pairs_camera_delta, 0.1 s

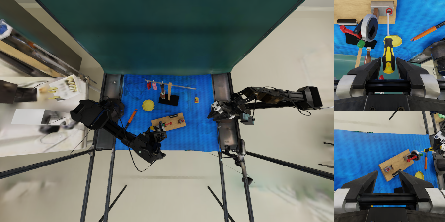R 258 43 534, -55 60 58, -83 -31 -46, 44. L -87 109 579, -14 -37 92, -97 25 -4, 28. Camera 802, 0 -20 -98

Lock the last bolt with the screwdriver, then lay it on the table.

R: position x=+0 y=+0 z=+0 rotation rx=+0.1 ry=+0.0 rz=+0.0 grip=+1 | L: position x=+0 y=+0 z=+9 rotation rx=+0.3 ry=-0.7 rz=-0.2 grip=-14
